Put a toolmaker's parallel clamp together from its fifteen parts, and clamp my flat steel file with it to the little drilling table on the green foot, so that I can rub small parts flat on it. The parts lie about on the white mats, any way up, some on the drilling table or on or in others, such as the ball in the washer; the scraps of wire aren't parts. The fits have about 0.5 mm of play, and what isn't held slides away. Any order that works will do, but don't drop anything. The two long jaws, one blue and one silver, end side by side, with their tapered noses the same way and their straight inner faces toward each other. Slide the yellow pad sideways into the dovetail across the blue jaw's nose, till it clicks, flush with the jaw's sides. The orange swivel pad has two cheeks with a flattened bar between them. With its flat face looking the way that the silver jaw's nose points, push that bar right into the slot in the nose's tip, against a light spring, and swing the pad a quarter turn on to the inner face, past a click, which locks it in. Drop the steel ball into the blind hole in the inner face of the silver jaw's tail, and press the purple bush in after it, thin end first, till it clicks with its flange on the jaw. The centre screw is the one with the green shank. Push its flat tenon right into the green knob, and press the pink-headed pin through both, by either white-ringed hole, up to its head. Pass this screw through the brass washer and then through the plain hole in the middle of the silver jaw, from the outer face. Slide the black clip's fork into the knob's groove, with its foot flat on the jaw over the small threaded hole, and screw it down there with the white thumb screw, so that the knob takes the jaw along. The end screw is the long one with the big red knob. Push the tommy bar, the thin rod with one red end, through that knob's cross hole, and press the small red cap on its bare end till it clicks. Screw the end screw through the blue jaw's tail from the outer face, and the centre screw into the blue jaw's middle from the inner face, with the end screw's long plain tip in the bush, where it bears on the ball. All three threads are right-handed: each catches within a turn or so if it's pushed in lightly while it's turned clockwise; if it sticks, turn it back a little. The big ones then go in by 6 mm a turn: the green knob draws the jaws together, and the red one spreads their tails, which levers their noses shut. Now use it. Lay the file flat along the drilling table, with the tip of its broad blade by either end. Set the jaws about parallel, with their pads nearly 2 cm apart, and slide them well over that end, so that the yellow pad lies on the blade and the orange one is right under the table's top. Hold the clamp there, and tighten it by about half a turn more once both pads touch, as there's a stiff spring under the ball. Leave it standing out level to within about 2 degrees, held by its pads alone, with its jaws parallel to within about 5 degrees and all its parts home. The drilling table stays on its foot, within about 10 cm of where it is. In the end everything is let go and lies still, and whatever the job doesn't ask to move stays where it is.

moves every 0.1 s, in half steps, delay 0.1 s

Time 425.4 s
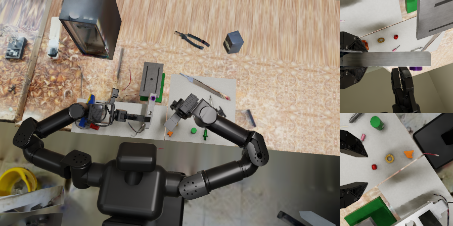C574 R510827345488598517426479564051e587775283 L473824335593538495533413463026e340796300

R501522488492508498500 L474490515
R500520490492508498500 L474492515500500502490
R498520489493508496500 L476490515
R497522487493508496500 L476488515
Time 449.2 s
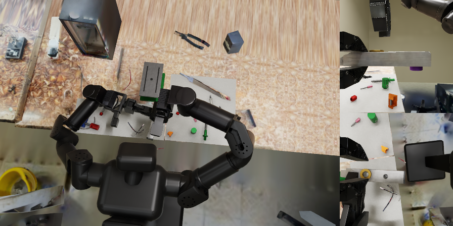C574 R485808329486599497403487522035e568739291 L485821341596507471492600498026e368827313

R521504488499482512500
R523506489499480512500
R518506494500486510500
R516504491500488510500
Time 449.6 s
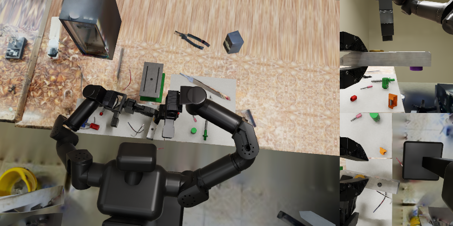C574 R490809327479598494402480508035e574746289 L485821341596507471492600498026e368827313

R521506490501484513500
R523506491501482513500
R518506492502486511500
R518506492501488513500e523536491
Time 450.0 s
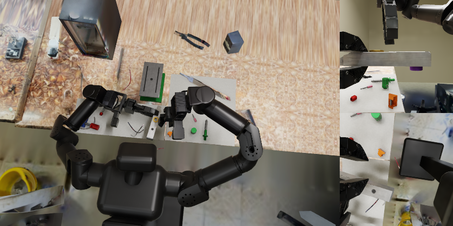C574 R494811324473596491404473496035e578752288 L485821341596507471492600498026e368827313

R523506489501486513500e523540489
R525508489501486513500
R523508491501486513500
R523508491501488515500
